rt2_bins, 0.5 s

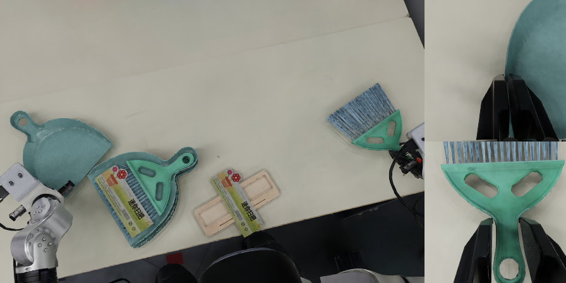R 225 -389 45, 61 22 -76, 34 -94 0, 25. L 317 344 43, 56 34 -75, 51 -86 -1, 3. Camera 88 38 937, 26 -6 -96, -23 -97 0

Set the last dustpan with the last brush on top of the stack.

0 128 128 129 128 128 128 231 128 128 128 128 128 128 255
